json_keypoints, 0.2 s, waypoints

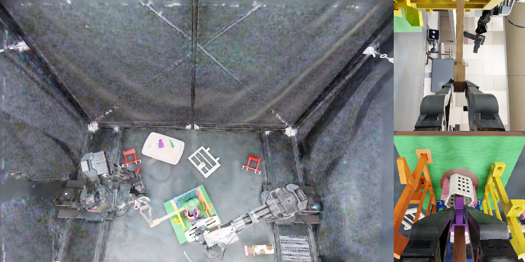R -98 -30 137, 34 18 -92, -46 89 0, 10. L -116 176 128, -91 -42 0, 0 -1 100, 16. Camera -197 -1 1249, 44 -2 -90, 2 -100 3
{"right": {"points": [-139.6, -51.3, 247.1, -91.7, -42.8, 136.5, -105.3, -16.6, 136.6]}, "left": {"points": [-6.8, 227.0, 128.4, -115.7, 176.2, 145.8, -115.7, 176.7, 109.8]}}

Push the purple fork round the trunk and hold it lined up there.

{"right": {"points": [-140.2, -51.9, 246.5, -94.2, -38.9, 136.0, -103.4, -21.1, 136.1]}, "left": {"points": [0.6, 215.8, 128.9, -107.3, 163.2, 138.0, -107.2, 163.4, 118.0]}}
